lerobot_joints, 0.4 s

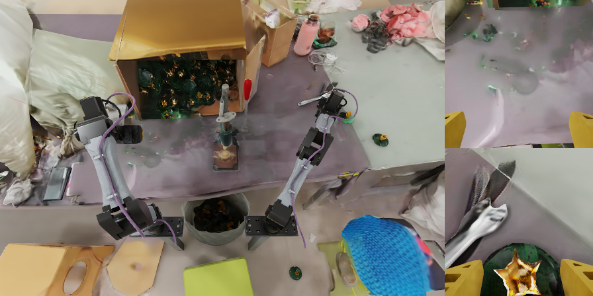R joints -32 166 141 -4 0 0, 625 -613 30, 75 -46 -48, -52 -85 0, 55. L joints 24 72 84 -73 12 21, 269 312 285, 52 0 -85, 1 -100 0, 75. Camera -192 -19 1002, 49 -2 -87, -1 -100 1
{"right_j1.pos": -31.6, "right_j2.pos": 165.8, "right_j3.pos": 141.4, "right_j4.pos": -4.3, "right_j5.pos": -0.1, "right_j6.pos": 0.2, "right_grip.pos": 59, "left_j1.pos": 24.4, "left_j2.pos": 72.3, "left_j3.pos": 84.1, "left_j4.pos": -73.0, "left_j5.pos": 12.2, "left_j6.pos": 20.8, "left_grip.pos": 81}

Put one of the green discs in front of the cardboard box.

{"right_j1.pos": -31.6, "right_j2.pos": 165.8, "right_j3.pos": 141.3, "right_j4.pos": -4.0, "right_j5.pos": -0.1, "right_j6.pos": 0.3, "right_grip.pos": 0, "left_j1.pos": 24.4, "left_j2.pos": 72.3, "left_j3.pos": 84.1, "left_j4.pos": -73.0, "left_j5.pos": 12.2, "left_j6.pos": 20.8, "left_grip.pos": 81}
